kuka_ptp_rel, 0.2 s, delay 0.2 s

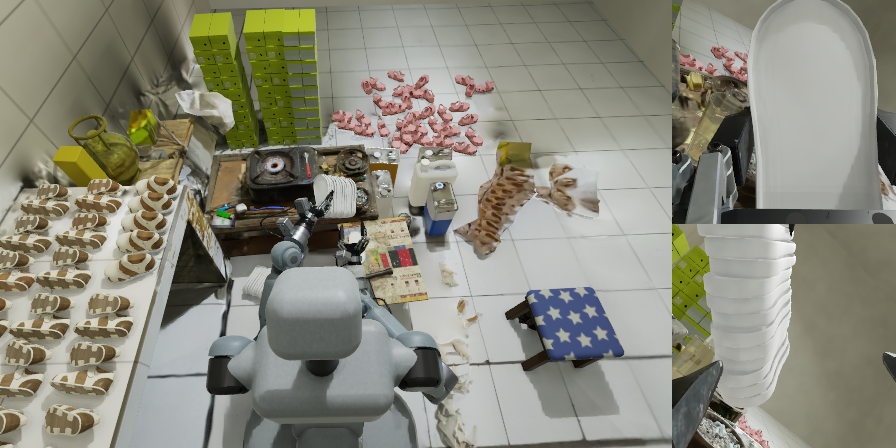R joints -62 71 -9 95 -35 -6 47, 546 -92 496, 90 4 43, -28 -70 65, 101. L joints 50 -90 -16 -113 -44 36 -16, 621 2 578, 91 -42 -7, -31 -77 55, 62. Camera -166 -37 1580, 55 0 -84, -2 -100 -1

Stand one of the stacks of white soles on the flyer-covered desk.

R: PTP_REL {A1 0.10, A2 -0.06, A3 -0.19, A4 0.00, A5 0.10, A6 -0.06, A7 0.13}
L: PTP_REL {A1 -0.81, A2 0.55, A3 1.66, A4 0.36, A5 -3.22, A6 -1.56, A7 -2.72}
L: GRIP(21.2)
